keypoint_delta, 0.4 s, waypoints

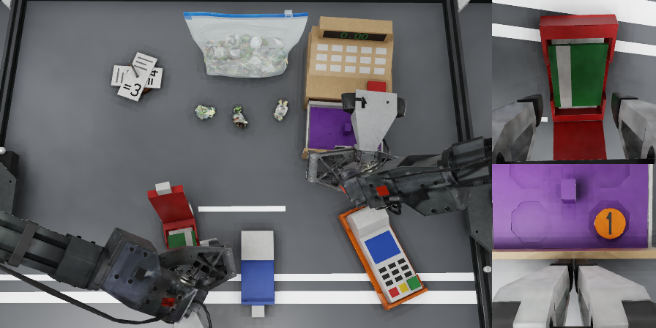R 164 786 236, 3 91 42, 100 1 -8, 0. L -105 783 75, -8 95 30, -98 -2 -20, 54. Camera 826, -1 96 28, 100 1 0

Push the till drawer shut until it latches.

R502503552503501500503500499 L502495502499502498508499501
